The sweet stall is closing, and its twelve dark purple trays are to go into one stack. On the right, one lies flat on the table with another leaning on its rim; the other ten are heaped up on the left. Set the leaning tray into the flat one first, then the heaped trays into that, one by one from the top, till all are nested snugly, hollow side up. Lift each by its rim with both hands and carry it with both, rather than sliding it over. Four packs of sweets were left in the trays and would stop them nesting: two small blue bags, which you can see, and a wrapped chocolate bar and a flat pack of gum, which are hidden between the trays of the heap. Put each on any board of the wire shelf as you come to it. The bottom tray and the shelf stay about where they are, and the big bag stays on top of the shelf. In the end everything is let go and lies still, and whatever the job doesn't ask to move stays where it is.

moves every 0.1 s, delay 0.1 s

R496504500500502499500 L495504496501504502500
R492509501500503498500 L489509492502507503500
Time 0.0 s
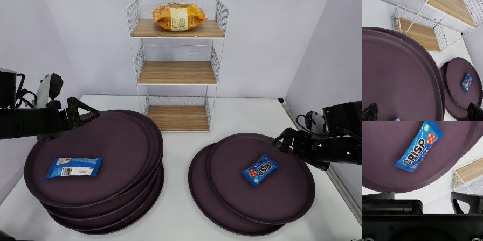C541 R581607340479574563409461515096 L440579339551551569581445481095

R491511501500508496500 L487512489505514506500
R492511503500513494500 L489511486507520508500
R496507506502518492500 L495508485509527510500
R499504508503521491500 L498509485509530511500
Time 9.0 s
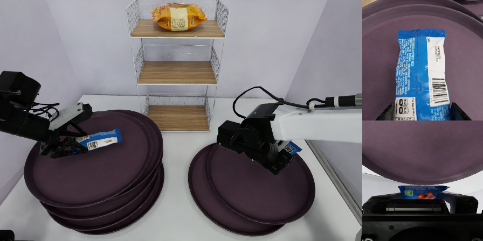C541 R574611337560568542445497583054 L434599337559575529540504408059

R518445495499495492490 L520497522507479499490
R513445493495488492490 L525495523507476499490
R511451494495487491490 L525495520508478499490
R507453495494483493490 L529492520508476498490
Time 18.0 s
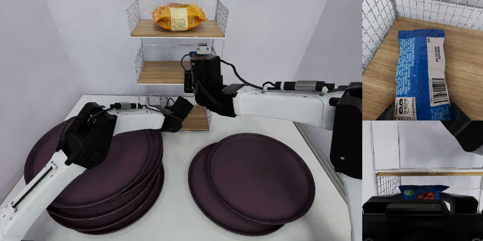C541 R515576399496517598400500496055 L483640406479560577596499527059

R500498500500500500524 L500500500500500499520
R501497500500500500514 L501499500500500500511
R501497497500500500510 L501499500500501500510
R500497494
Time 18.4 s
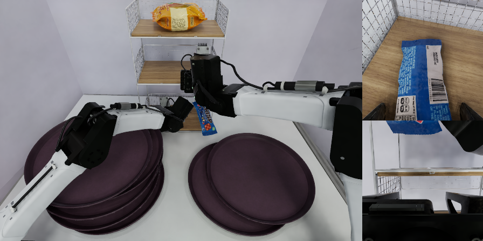C541 R515576399496517598400500496078 L483640406479560577596499528079

R500496491
R502498489
R502502489
R501508491
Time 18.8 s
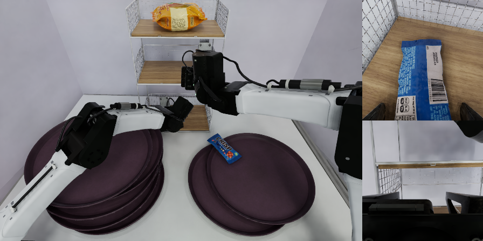C541 R516572399496516599400498496079 L483640406479560577596499528079

R499514493498500498500
R498517494497501497500
R498517495497501497500
R498516495497501497500
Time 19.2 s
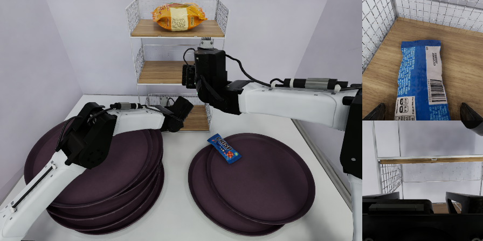C541 R516570398495515599400498496079 L483640407479560577596499528079

R498515496497500497500
R500513497498500498500
R501508499
R501504500
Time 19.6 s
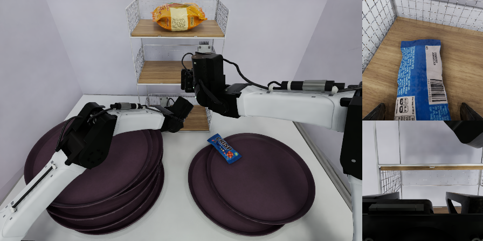C541 R515574396495517598400500495079 L483640407479560577596499527079

hold
R500498501 L500498500
R500498501 L500498500
R500498501 L500498500
R500498501 L500497500
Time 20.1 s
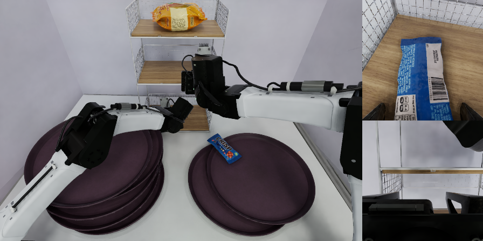C541 R516575396496518598400501496079 L483641406479561577596500527079

R500498501 L500496501
R500498501 L500496501
L501495501
L501495501
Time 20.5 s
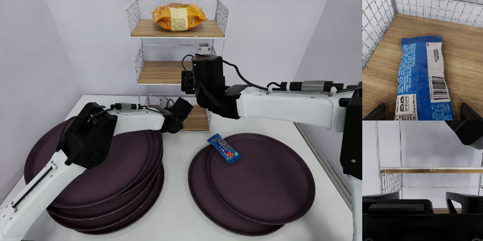C541 R516575396496517598400500496079 L483641406479561577596500527079

L501495501
L501496501
L501496501
L501495501
L501496501
L501496501
L501496501
R500498494 L501496501
R500497487 L501496501
R503496482497499503500 L501496501
R506494477495498505500 L501496501
R514491476492497509500 L502490496
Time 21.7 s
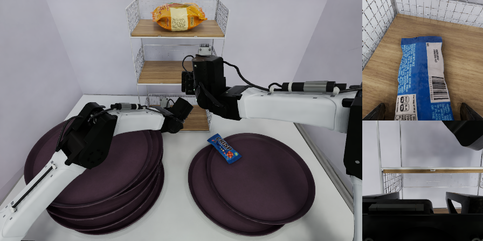C541 R516574394495518598400499495079 L483641406479561577596500527079

R522492476488495511500 L503484492
R531500476485492512494 L504480488501503502500
R537508477482490511494 L505481484501506506500
R535516482483491509495 L503491483500507508500
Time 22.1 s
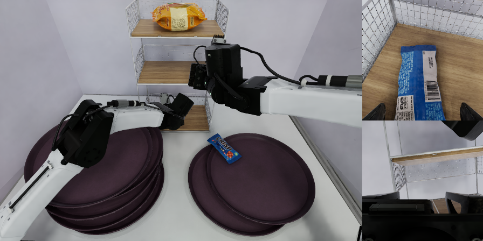C541 R522567387489522597401486492076 L484634405481559578597497526079

R534525483482490508491 L504498485500509511500
R530533482482488507491 L504502487500511514500
R531539481481486506494 L504503488501512515500
R531539481482486506492 L506499488502514515500
